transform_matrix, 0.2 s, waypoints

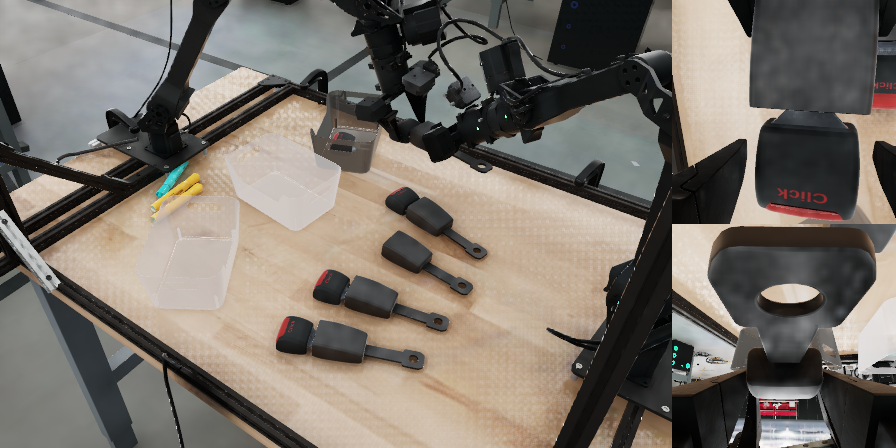R 194 -48 133, 18 77 -61, -97 23 -1, 50. L 207 19 128, 9 -33 -94, -97 19 -16, 61. Camera -647 -421 705, 62 44 -65, 58 -82 0
right matrix: -0.134 -0.974 0.181 0.194 -0.598 0.225 0.769 -0.048 -0.790 -0.006 -0.613 0.133; gripper: 0.050
left matrix: -0.229 -0.969 0.092 0.207 -0.924 0.187 -0.334 0.019 0.307 -0.162 -0.938 0.128; gripper: 0.061

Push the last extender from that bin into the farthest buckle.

right gripper: 0.009
left matrix: -0.226 -0.969 0.099 0.206 -0.927 0.183 -0.329 0.026 0.301 -0.166 -0.939 0.145
